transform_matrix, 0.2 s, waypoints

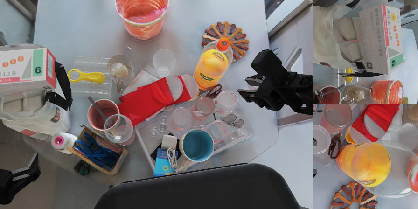R 343 -259 176, 41 32 -86, 71 -70 7, 32. L 250 337 258, 77 -20 -60, -25 -97 0, 107. Camera 159 20 898, 23 -3 -97, -14 -99 0
right matrix: 0.580 0.706 0.406 0.343 0.633 -0.704 0.322 -0.259 0.513 0.071 -0.855 0.176; gripper: 0.032
left matrix: 0.581 -0.250 0.774 0.250 -0.147 -0.968 -0.203 0.337 0.800 0.005 -0.600 0.258; gripper: 0.107

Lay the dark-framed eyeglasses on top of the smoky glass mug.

right matrix: 0.538 0.779 0.324 0.342 0.713 -0.625 0.318 -0.246 0.449 0.060 -0.891 0.186; gripper: 0.024
